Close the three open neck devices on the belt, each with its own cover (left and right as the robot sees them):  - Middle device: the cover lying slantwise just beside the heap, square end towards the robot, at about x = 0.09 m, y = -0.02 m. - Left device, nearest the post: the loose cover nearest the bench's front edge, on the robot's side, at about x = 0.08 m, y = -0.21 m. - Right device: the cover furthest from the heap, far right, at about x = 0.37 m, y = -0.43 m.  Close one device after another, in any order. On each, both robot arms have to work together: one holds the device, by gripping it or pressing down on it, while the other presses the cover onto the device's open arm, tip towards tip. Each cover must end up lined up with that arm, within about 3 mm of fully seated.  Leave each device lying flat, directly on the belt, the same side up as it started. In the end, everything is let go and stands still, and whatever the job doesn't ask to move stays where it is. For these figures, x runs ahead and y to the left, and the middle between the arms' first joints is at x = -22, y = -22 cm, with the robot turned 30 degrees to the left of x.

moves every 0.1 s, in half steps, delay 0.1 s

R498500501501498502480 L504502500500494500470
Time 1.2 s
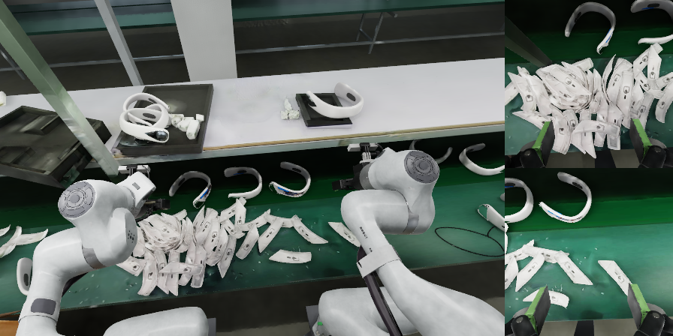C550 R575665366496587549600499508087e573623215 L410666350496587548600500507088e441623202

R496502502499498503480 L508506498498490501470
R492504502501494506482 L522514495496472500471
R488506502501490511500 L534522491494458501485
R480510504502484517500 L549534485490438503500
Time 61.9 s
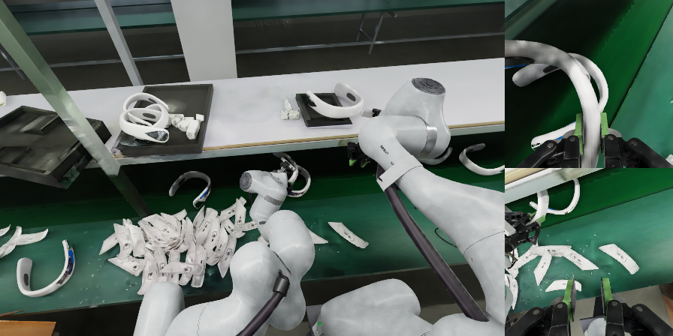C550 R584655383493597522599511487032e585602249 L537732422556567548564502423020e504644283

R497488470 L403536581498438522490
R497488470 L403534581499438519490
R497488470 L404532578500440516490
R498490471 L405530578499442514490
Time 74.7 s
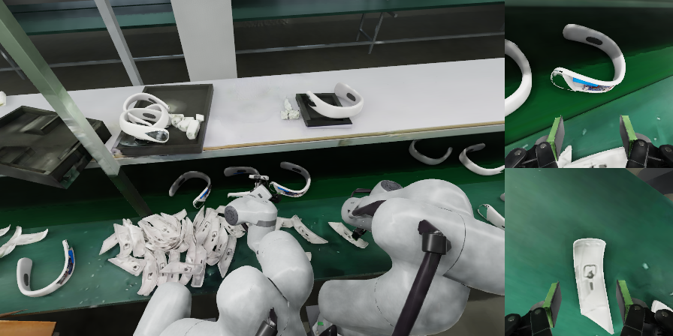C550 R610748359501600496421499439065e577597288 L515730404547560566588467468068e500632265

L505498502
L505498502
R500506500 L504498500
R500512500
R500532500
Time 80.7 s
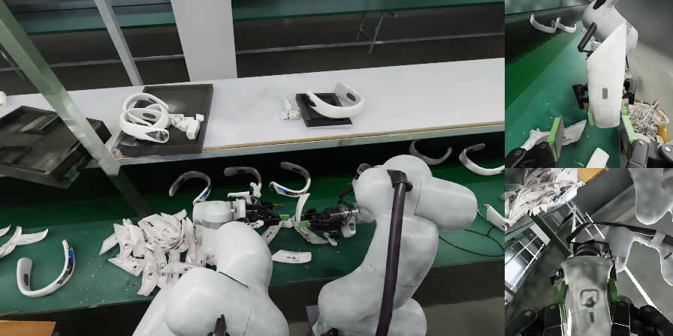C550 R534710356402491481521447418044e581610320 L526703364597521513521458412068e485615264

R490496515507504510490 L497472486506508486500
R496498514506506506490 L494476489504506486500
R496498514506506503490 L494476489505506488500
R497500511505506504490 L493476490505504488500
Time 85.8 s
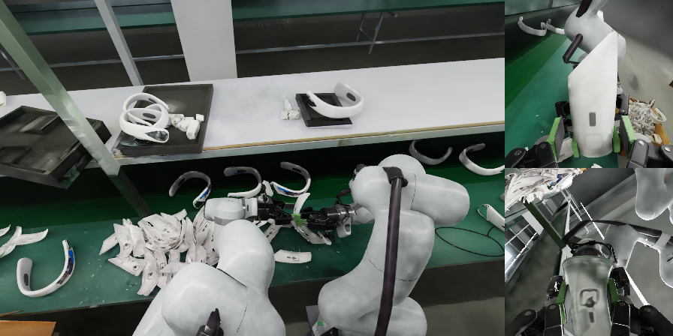C550 R533710358402487483521451415044e582613323 L537702364597521509517459410068e483614264

L498496496
L500496496
L499496498
hold
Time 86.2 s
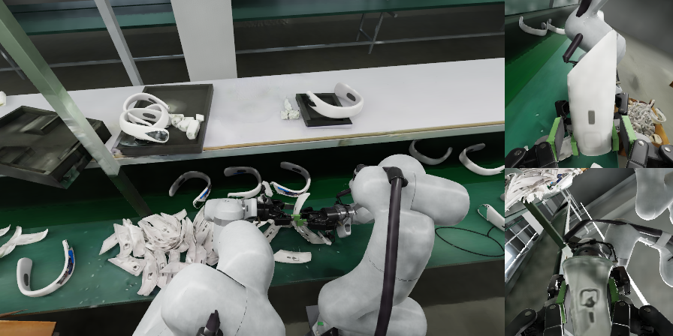C550 R533710358402487483521451415044e582613323 L537702364597520510517459410068e483614264

hold
L500498500501502497460
L500498500501502497460
L500498500501502497460
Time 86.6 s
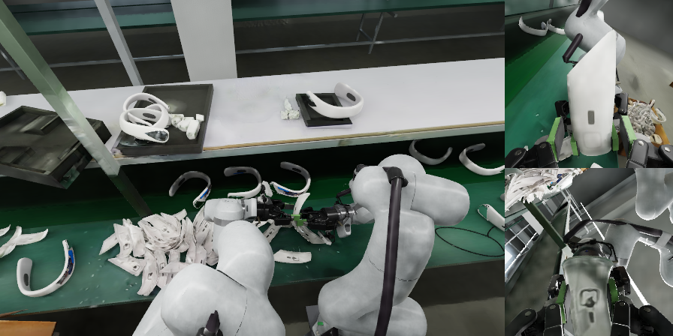C550 R533710358402487483521451415044e582613323 L537702364597520510517459410060e483614264

L500498500501502497460
L500498500501500497460
L500498500501500497460
L500498500501500497460
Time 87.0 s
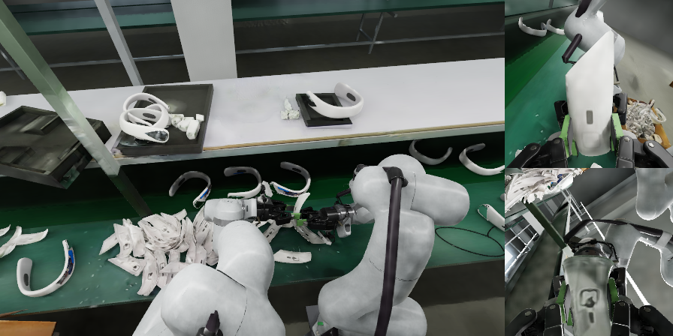C550 R533710358402487483521451415044e582613323 L537702364597520510517460410047e483614264

hold
hold
hold
hold
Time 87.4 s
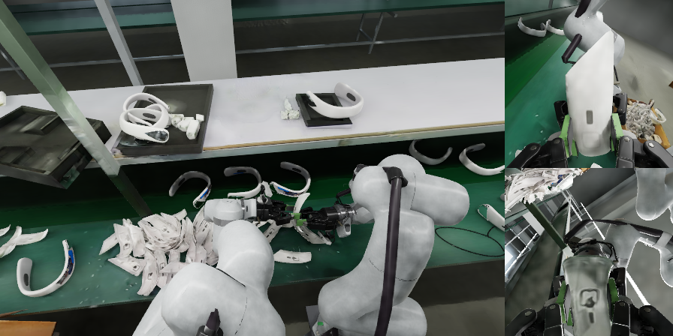C550 R533710358402487483521451415044e582613323 L537702364598520509517459410047e483614264

hold
hold
hold
hold
R502498499498500501522
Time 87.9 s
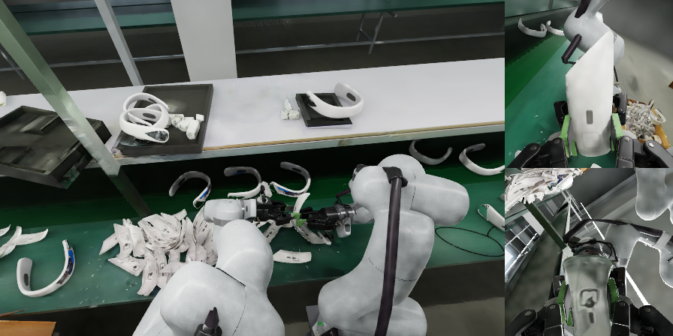C550 R533710358402487483521451415044e582613323 L537702364598519509517459410047e483614265

R502498499500500500522
R502500499500500500522
R502500499500500500515
R502500499
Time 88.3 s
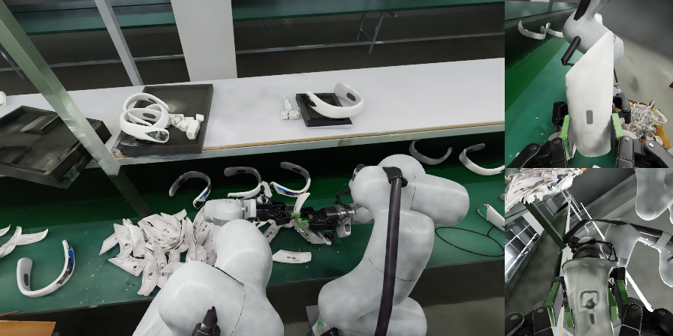C550 R533710358402487483521451416066e582613323 L537701364598518510516461410047e482613265

R502500499 L500504500
R502500499 L500504500
R500500500 L500504500
R502500499 L500504500
R502500499 L500504500
L500504500
R500500500 L500504500
R513500502 L500504500
R525502505 L500504500
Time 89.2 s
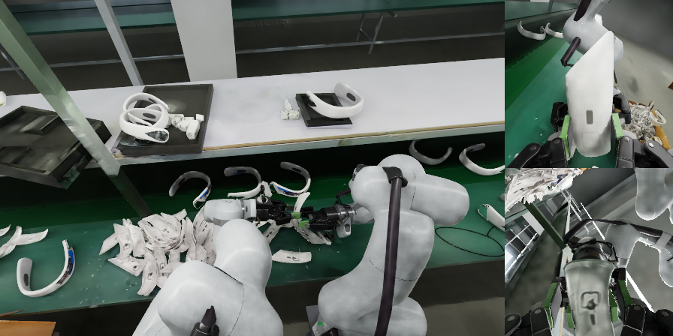C550 R533710358402487483521451416066e582613323 L537701364598518510516460410047e482613265

R558508510 L500504500
R586514517502498499500 L498504501
R597536534523492483486 L488500504493498508490
R597556550543488470486 L480494504488494511490
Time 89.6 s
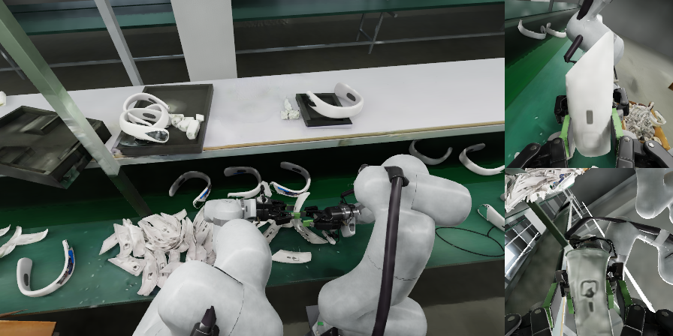C550 R539710360402489484519451415065e583613323 L537701364598518510517459410047e482613264

R578570561561482456488 L471490504485492515490
R557578565569478447500 L464490501484492517490
R541574564570476445500 L463492499483492518490
R530564561567476444500 L462496497483494518490
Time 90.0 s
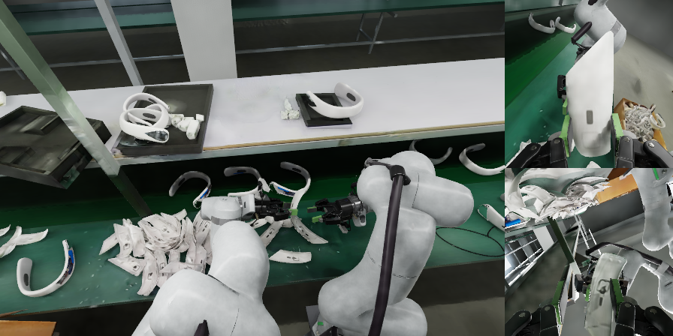C550 R551719368403512480515470406052e585614323 L533699366596524514524453415047e480612261

R523552556563476444500 L463498499484494517490
R521544552559478446500 L463500499485494519490
R521538552558478447500 L463502499485494519490
R522538550556478448500 L463502499486494521490
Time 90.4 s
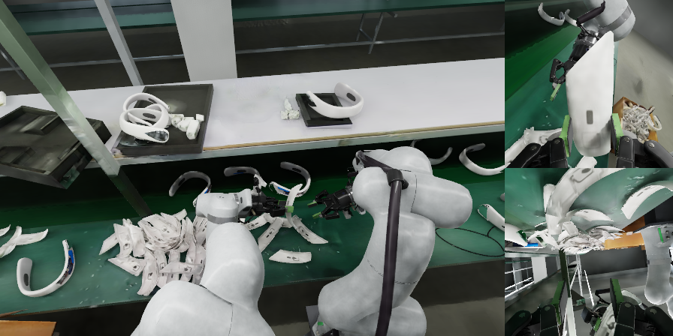C550 R555728378412543480519493402052e580610320 L529696367594529516530447421047e479611257

R520538546553478447500 L465502498486494521490
R517538545551476448500 L463502499486494521490
R515534546550476449500 L463502499486492521490
R516532548549474447500 L462502500487492523490
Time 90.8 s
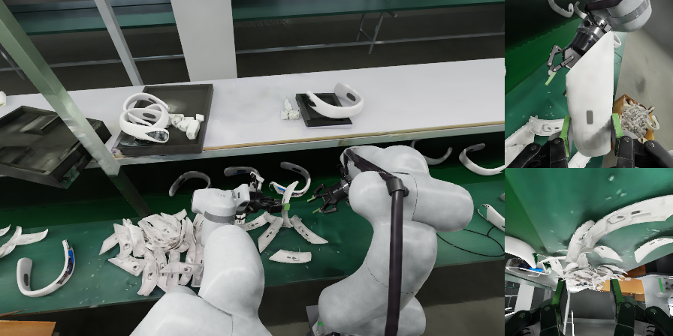C550 R558735387428568487527511404052e576607315 L525695368592536517536443427047e479611254

R517528550547474448500 L462500500487492523490
R517526552547472448500 L462500500485492524490
R515524553545470449500 L462500500484492522490
R516522555544470447500 L462498502486492521490
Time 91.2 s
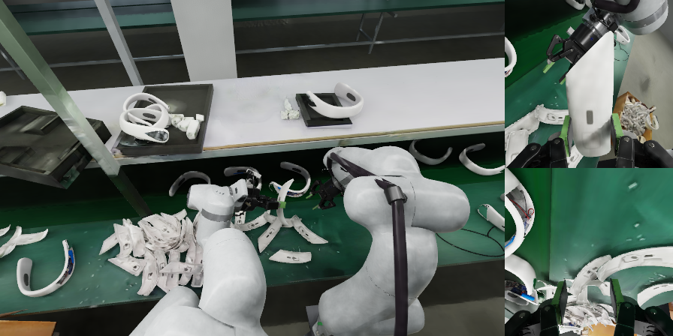C550 R560741397451587499543522412052e571605312 L520693369588544519544439434047e480613250

R515520558543468448500 L465496503486494521490
R513516559543468448500 L465494503486494521490
R511516560540468452500 L466494504486494521490
R512516561538466453500 L466494504486492521490
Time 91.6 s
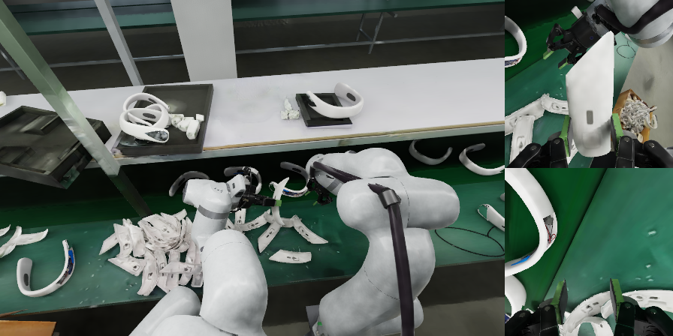C550 R562745405472595510557525422052e567605312 L516692370585549519550437440047e481614248

R511520564536466453500 L466496504488492520490
R512522566535466454500 L466496504488492520490
R508524566534466457500 L466496504488494520490
R508522566532468458500 L466496504488494520490
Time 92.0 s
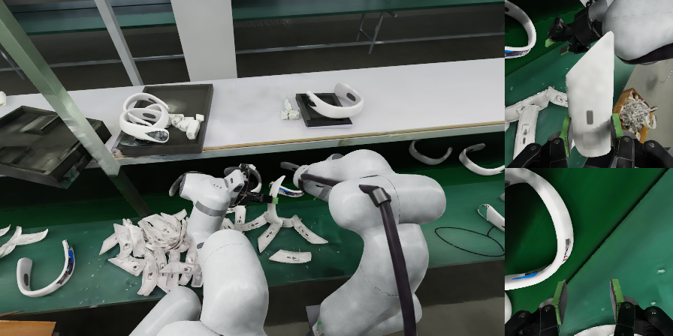C550 R564747413490596525572524435052e563607315 L512690371582555519555436447047e482615247

R509520568530468459500 L466496504488494520490
R507518569530466459500 L464496505488494520490
R505514572531466461500 L463496506488494520490
R501512574529466462500 L461496507488494520490
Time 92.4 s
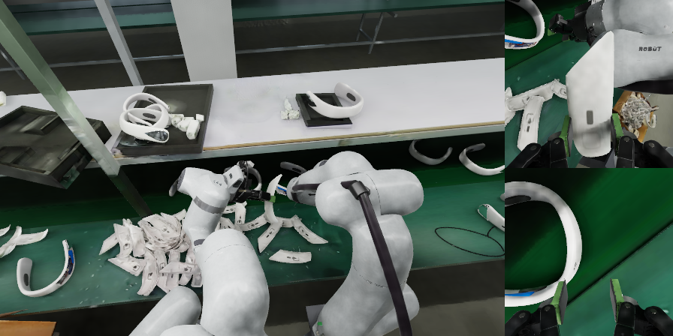C550 R565750421504593538584517449052e557611321 L509689371578560518560436453047e482615247

R500510572527468465500 L463496506490494519490e515512503
R499508571526468468500 L466498504491494516490e514512506
R498506560521472475500 L472500503491496514490
R499504548515478481500 L477502503493498513490
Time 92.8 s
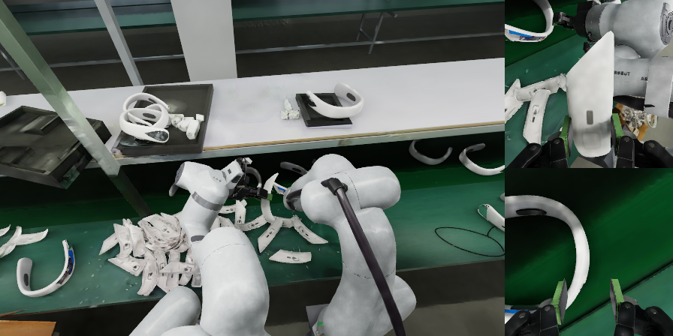C550 R566752428512586549591510461052e551616326 L506688372574564517565436458047e483615247

R499500537510484485500 L479504502497500511490
R497494529508486489500 L481504503497500511490
R493490524507488492500 L480504501498500510490
R492492520506490494500 L482504500498500510490
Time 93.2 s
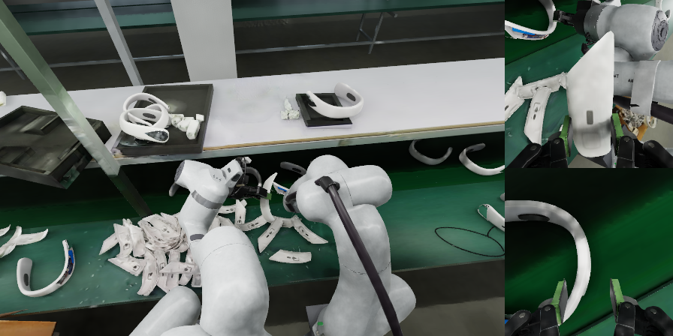C550 R567753431514584553593507465052e549619329 L506687372574566517566436460047e483615247

R492492520506490494500 L482504500498502510490
R495496516504492495500 L485504501500502509490
R497500511503494496500 L491502500
R499502507
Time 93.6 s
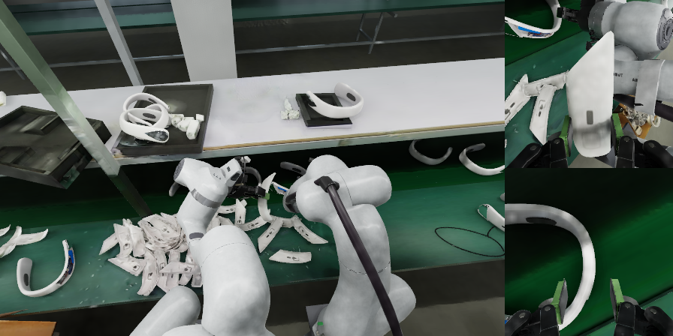C550 R566752433513582555595505469052e549620329 L503688373571568517568439460047e483616248

L501502497
L503504496
L504504498
hold
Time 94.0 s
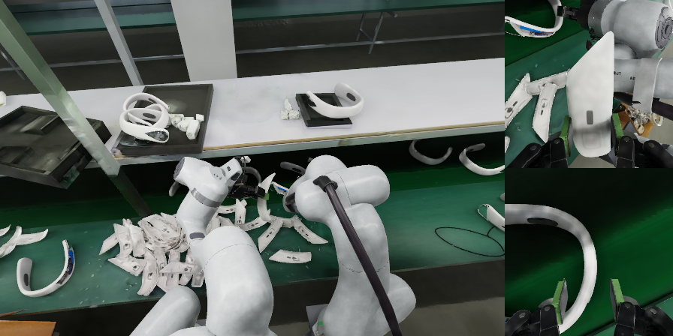C550 R566752434514582555595505470052e549620330 L503688372570569517569440460047e485617247

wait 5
R503504501
R502508504
R505522513
R507538521
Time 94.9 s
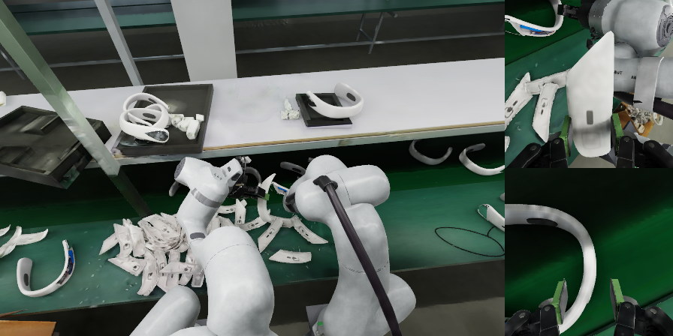C550 R566752434514582555595504470052e549621331 L503688372570569516569440460047e485617247

R509558534
R509574543
R507574544500504500500
R506570542
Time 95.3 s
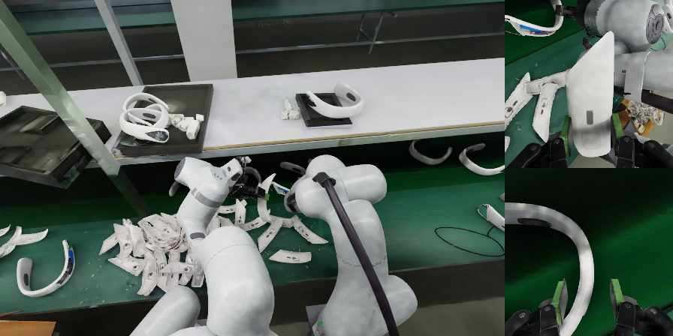C550 R568758437514583555596503471052e550625335 L503688372570569516569440460047e485617247

R500552534
R495534525502504504500
R495518516503504505500
R494508510501504506500
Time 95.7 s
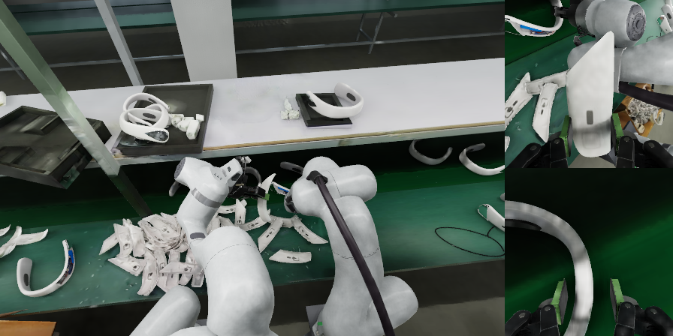C550 R569766441515582555596502471052e549632340 L503688372570569516569440460047e485617247

R494504506501504506500
R493504504501504506500
R492504502500504504500
R494504501
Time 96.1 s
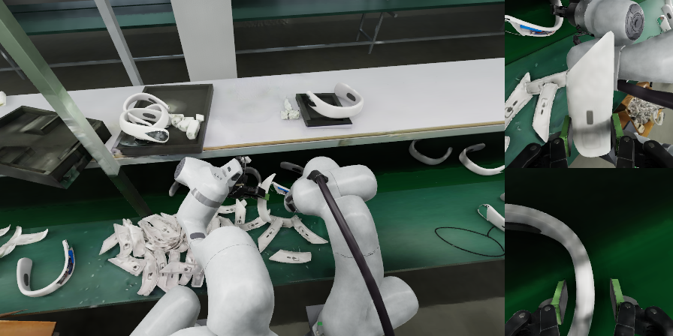C550 R569766442515582555595503470052e550633341 L503688372570569516569440460047e485617247

R496504500
hold
hold
hold
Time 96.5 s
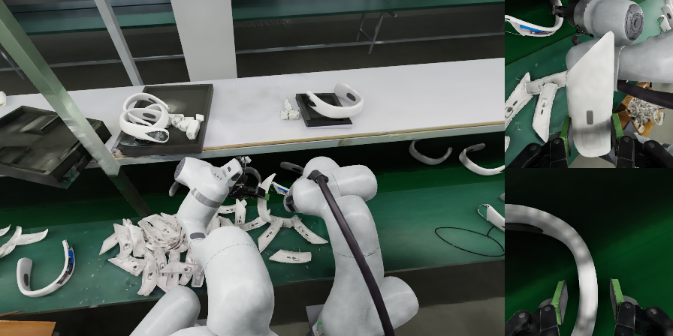C550 R568766442514582555595504469052e550633341 L503688372570569516569440460047e485617248

hold
hold
hold
hold
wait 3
